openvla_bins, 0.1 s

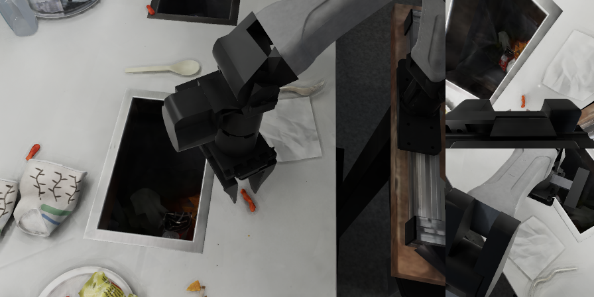R 33 67 649, -7 50 86, 88 -39 29, 34. Camera 650, 0 -47 -88

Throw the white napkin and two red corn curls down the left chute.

130 130 134 130 132 126 116
